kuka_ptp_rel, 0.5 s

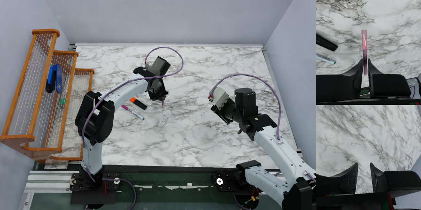R joints 14 54 36 -24 -9 -39, 273 -230 125, 65 34 -68, 69 -63 36, 33. L joints -37 112 90 -43 -3 -48, 357 25 89, 37 -19 -91, 18 -95 27, 11. Camera -165 39 951, 49 0 -87, 0 -100 0

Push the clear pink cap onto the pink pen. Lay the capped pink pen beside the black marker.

R: PTP_REL {A1 -5.17, A2 2.58, A3 4.55, A4 -3.59, A5 1.43, A6 11.94}
R: GRIP(33.8)
L: PTP_REL {A1 0.48, A2 7.31, A3 11.60, A4 -12.10, A5 -12.19, A6 -15.43}
L: GRIP(0.0)
